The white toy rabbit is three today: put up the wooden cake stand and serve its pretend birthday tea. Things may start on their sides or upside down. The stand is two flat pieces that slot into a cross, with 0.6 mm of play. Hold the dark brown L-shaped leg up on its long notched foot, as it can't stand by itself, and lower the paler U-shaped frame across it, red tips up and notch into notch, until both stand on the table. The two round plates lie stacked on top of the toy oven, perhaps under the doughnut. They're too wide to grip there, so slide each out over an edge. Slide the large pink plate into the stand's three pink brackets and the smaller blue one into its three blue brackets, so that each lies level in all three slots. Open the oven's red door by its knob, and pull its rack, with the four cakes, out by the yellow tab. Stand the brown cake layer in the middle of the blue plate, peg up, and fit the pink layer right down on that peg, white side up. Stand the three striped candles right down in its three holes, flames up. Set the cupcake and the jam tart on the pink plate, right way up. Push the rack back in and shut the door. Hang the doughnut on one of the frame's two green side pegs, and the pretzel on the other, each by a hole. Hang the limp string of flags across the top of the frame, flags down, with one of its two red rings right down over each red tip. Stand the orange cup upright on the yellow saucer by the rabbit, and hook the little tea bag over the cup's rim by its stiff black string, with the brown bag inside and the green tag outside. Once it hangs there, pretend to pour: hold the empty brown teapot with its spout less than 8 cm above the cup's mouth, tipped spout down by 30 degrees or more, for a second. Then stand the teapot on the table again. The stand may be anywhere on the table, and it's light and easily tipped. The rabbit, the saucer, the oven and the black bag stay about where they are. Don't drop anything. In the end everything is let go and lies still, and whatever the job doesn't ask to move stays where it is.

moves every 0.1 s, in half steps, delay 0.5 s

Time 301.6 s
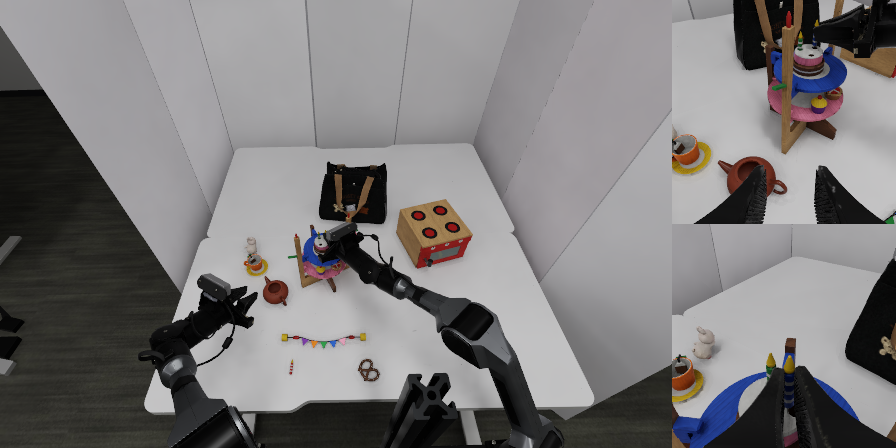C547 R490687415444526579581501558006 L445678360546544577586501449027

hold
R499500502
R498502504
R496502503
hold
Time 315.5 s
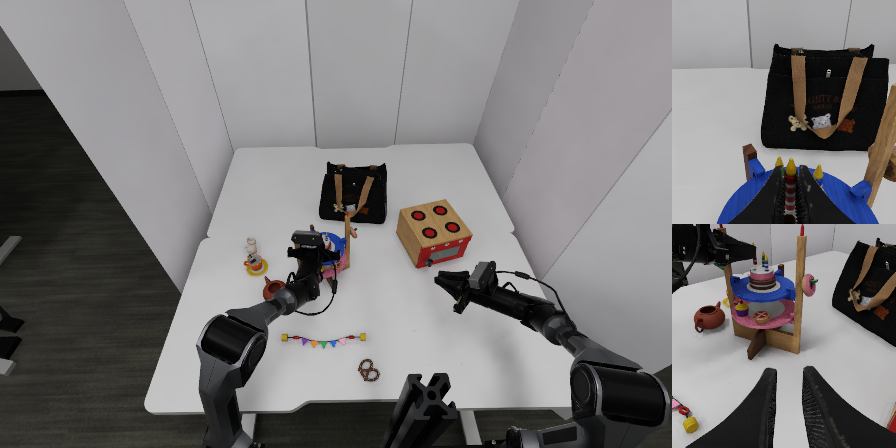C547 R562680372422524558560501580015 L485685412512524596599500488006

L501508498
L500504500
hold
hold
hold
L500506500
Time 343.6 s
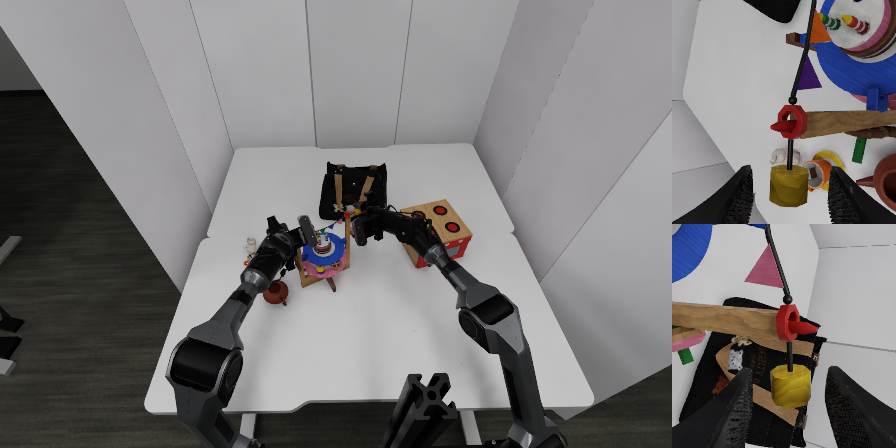C547 R513677428447545572478411539041 L462677401491569572533570437041

R561492456471514528500 L488514432483498474500
R567502452457520539500 L486540418477496456500
R569510442447522546500 L486548407474492443500
R563508432444522553500 L499534409481490432500
R558504428445522556500 L509518416492490428500
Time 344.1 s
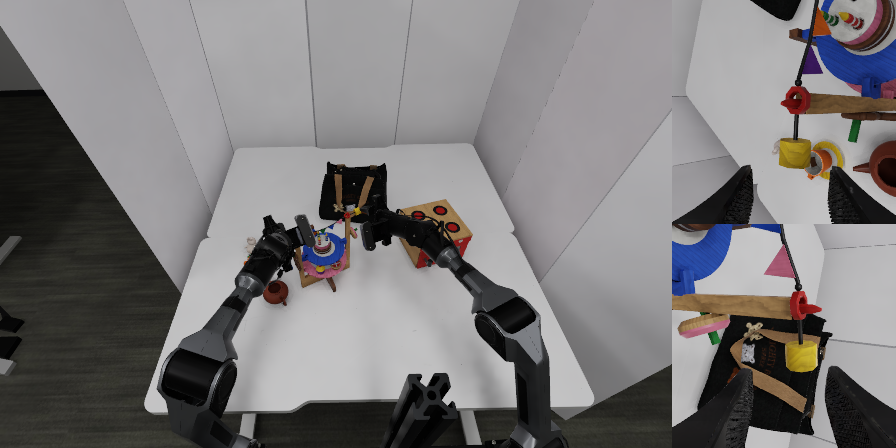C547 R519675420447547571480412543041 L461671395492569572534570437041

R551496425448522559500 L513498431504486427500
R547490423449522562500 L512480446514482429500
R544484421450522563500 L504464460523476433500
R539478421452520564500 L494456471528470436500
R535474426459520564500 L482452478534466443500
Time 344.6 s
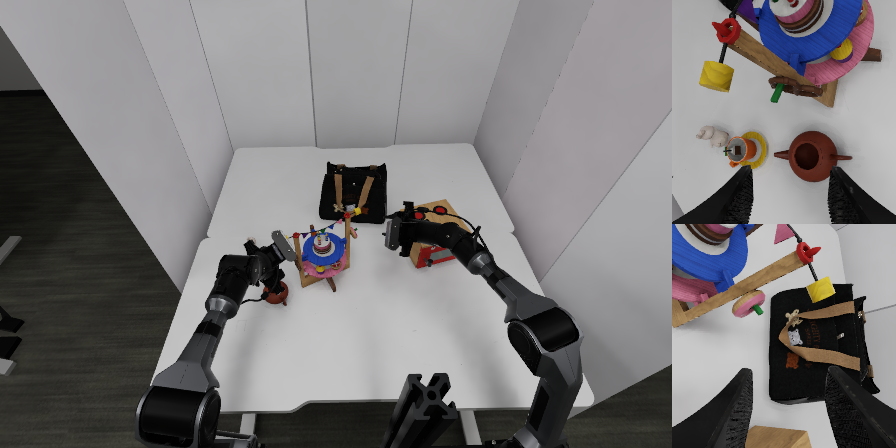C547 R533674409443552564512428569041 L458679378513579560559543431041

R531470430461520564500 L472450485535466450500
R522474444470514554500 L470456488531470462500
R516476457478512543500 L473464492524476472500
R507484472487506527500 L485476495516486485500
R501492485493502514500 L493486497510494494500
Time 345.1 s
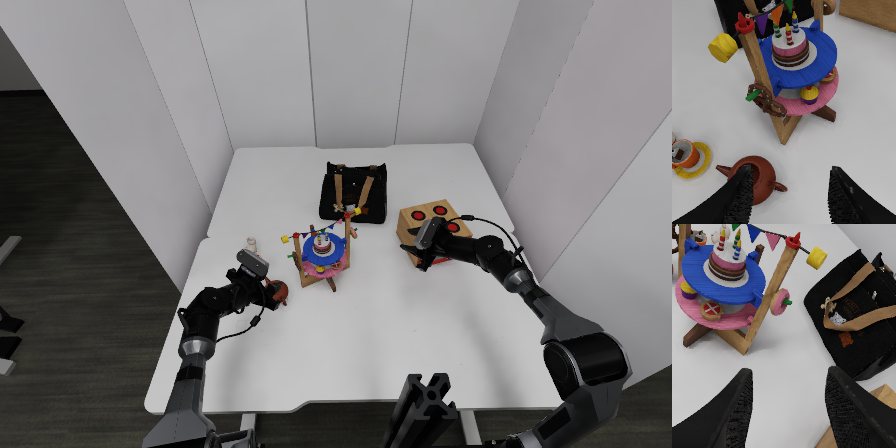C547 R545671394434546559549468581041 L458675367536560571584513447041

R497498492497498505500 L499492497505498498500
R496500494 L499496497
R494500493 L502496496
R494500493 L502496496
R496500494 L502496496
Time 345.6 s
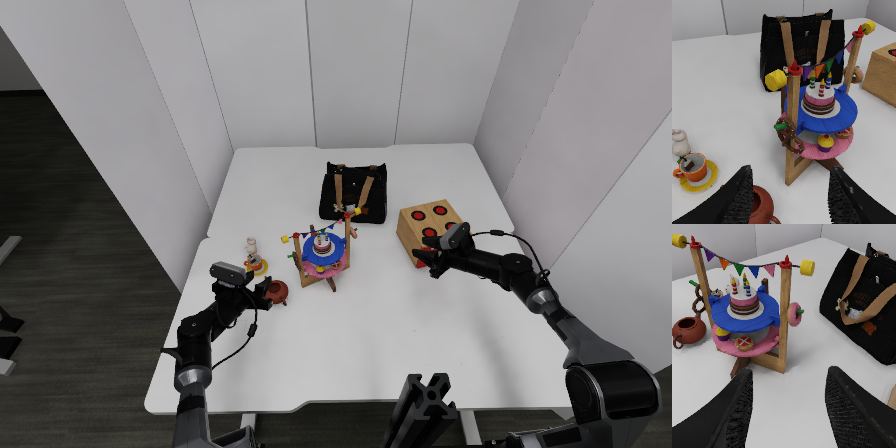C547 R550666386428535560564498577041 L453669366533539586593500464041

R497500496 L501498498
hold
hold
hold
hold
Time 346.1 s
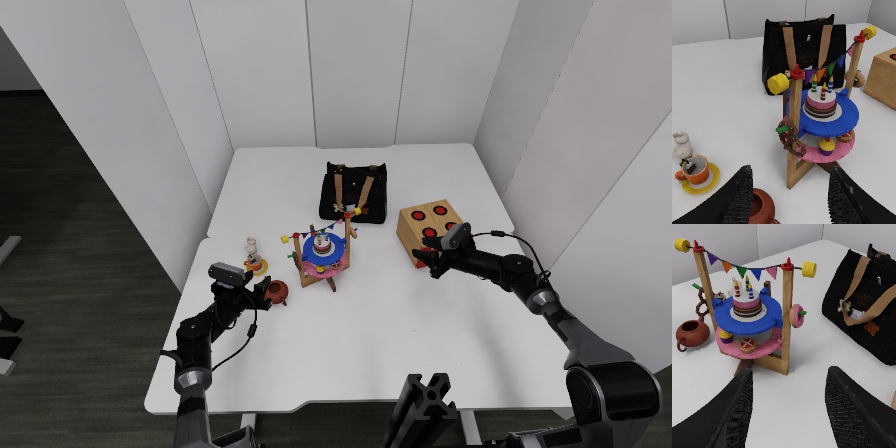C547 R549666385428535560563499577041 L452668365533538586594500465041

hold
hold
hold
hold
hold
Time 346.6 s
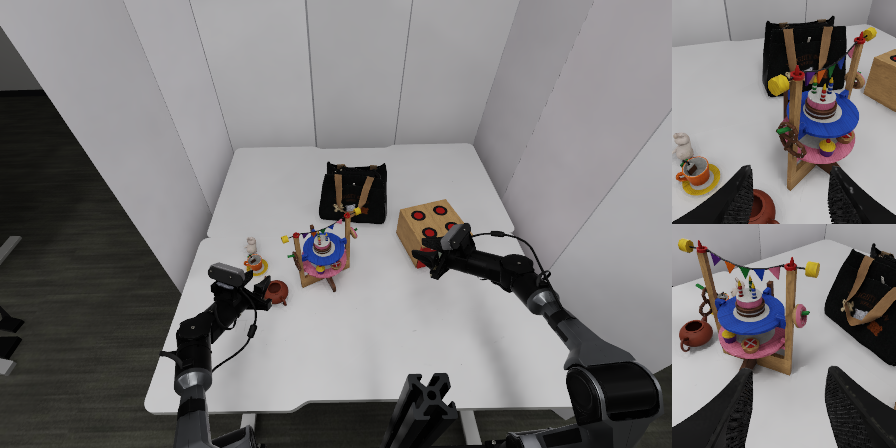C547 R549666385427535559563500578041 L452668365533537587594500465041

hold
hold
hold
hold
hold
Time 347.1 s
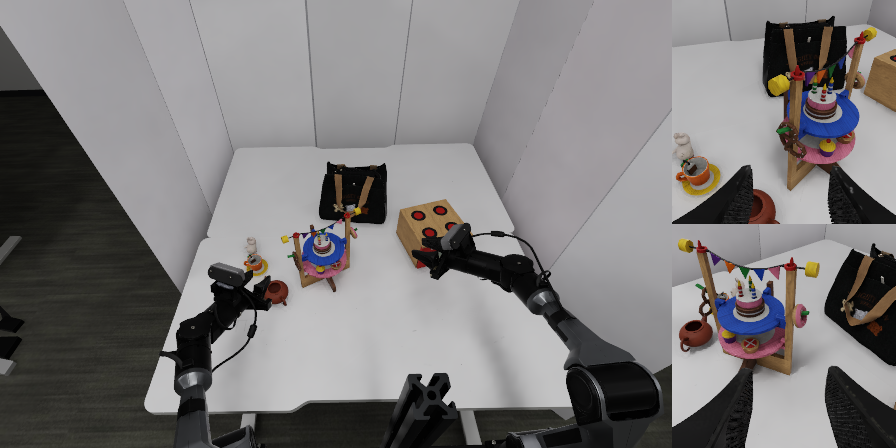C547 R549666385427535559563500578041 L452668365533537587594500465041

done
